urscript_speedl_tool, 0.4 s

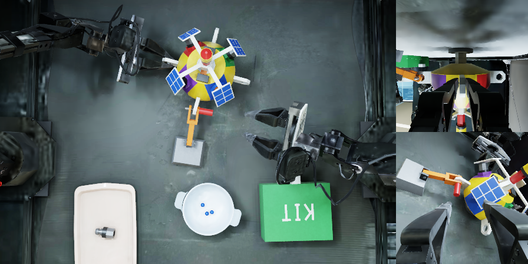R 98 760 72, -88 35 31, 6 -56 83, 40. L -81 844 231, 93 29 -22, 23 0 97, 8. Camera 907, -1 100 8, 100 1 0

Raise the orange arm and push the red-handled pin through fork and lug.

speedl(in_tool([0.000, 0.000, 0.002, -0.01, -0.01, 0.00]), a=5) # right
rq_move(82) # right
speedl(in_tool([0.000, 0.000, 0.000, 0.00, 0.00, 0.00]), a=5) # left
rq_move(255) # left
